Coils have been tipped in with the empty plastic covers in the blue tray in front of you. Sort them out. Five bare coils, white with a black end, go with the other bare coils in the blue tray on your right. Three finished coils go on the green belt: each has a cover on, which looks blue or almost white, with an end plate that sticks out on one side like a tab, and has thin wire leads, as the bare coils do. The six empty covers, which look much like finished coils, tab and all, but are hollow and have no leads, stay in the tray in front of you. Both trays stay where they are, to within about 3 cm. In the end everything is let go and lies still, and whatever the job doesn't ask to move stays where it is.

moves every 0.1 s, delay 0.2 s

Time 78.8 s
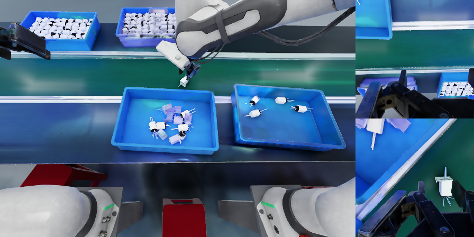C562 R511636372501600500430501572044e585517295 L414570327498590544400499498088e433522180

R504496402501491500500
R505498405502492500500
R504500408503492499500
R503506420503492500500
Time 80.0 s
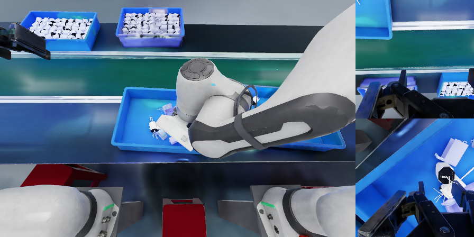C562 R514647310503600501422502563044e583501263 L414570327498590544400499498088e433522180

R483511500499497502500
R482507500499496502500
R482503501499496502500
R482502502500496502500
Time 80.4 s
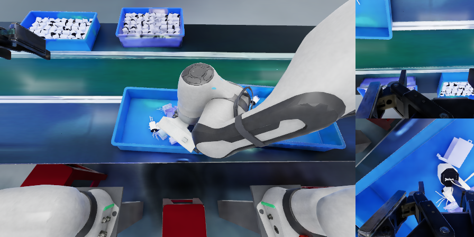C562 R514651310502600500422502563044e582502267 L414570327498590544400499498088e433522180

R482502503500497502500
R483502502499497502500
R486502502
R492502502
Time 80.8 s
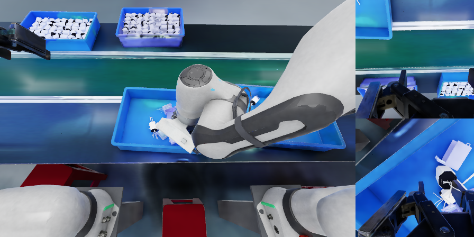C562 R513651310502600501421501561044e582502268 L414570327498590544400499498088e433522180

R497501501
hold
R503499501
R504498501
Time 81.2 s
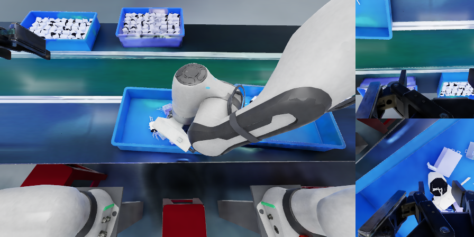C562 R509652310500600499420500561044e582504271 L414570327498590544400499498088e433522180

R504498501
R504498501
R504498501
R504498501
R503498501
R503498500
R502497500
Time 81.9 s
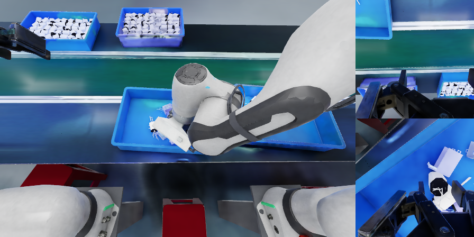C562 R509652310500600499421501561044e582504272 L414570327498590544400499498088e433522180

R502497500
R502497500
R502497500
R501498499
R501499499
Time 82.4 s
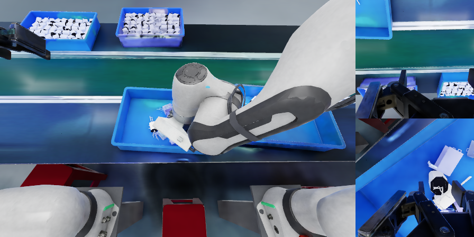C562 R510652310500600499420501560044e582504272 L414570327498590544400499498088e433522180

R501500498
R501501498
R501501498
R501501498
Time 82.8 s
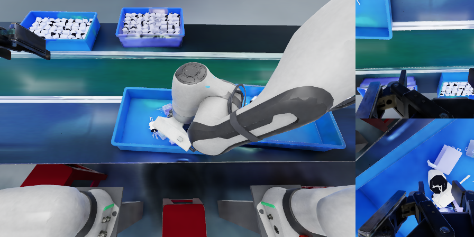C562 R510651310501600500420501560044e582503271 L414570327498590544400499498088e433522180

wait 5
R496503502
R492507504
R490513506500501501500
R488519507
R487525506
R486529503
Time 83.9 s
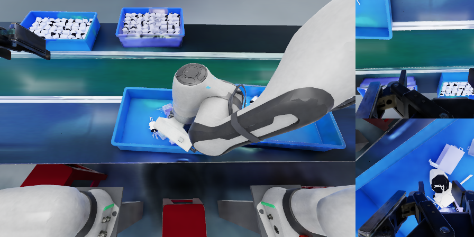C562 R510652311501600501420500560044e582504271 L414570327498590544400499498088e433522180

R486529502498502501500
R486527502498502501500
R492520498
R499514495
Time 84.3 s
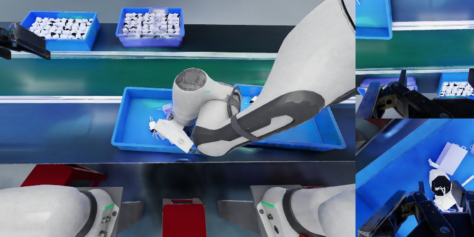C562 R510656311501600502420500560044e580505274 L414570327498590544400499498088e433522180

R499511496
R499510497
R498509498
R498509499
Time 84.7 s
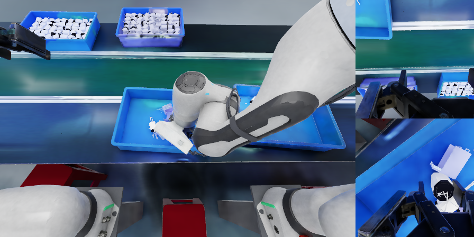C562 R510658310501600501420500561044e580506276 L414570327498590544400499498088e433522180

R498508499
R498508499
R497508498
R496507498
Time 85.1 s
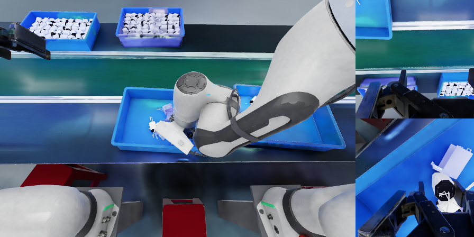C562 R511658311501600501421500561044e580506276 L414570327498590544400499498088e433522180

R496504499
R496502501
R497499503
R497498503
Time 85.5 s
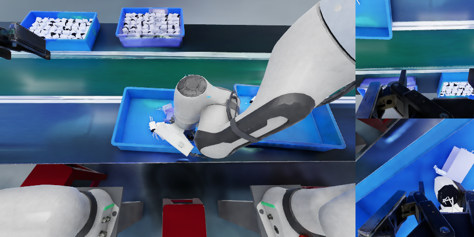C562 R511660309500600500421500561044e579507278 L414570327498590544400499498088e433522180

R498498503
R499499502
hold
hold
